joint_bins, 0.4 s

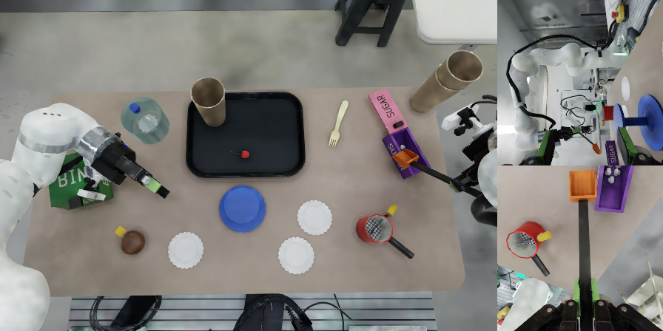R joints 13 -14 -17 -123 -8 101 -28, 437 -471 215, -16 -5 -99, 47 -88 -3, 14. L joints -17 31 24 -106 -66 56 -121, 436 191 163, -59 -81 0, 0 0 -100, 75. Camera 314 -17 875, 25 1 -97, -1 -100 -1

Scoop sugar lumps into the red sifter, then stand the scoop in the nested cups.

120 135 122 135 125 124 135 0 128 128 128 128 128 128 128 219
